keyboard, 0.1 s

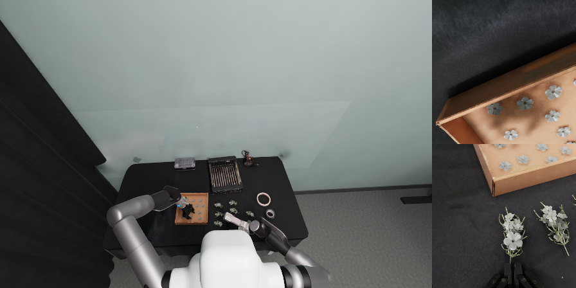R 42 1262 390, -69 67 28, 38 0 93, 3. L -172 1232 451, 24 97 -10, 41 -1 91, 34. Camera 1277, -1 76 65, 100 1 0

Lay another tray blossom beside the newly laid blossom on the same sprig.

R> x3 L> a1 f7
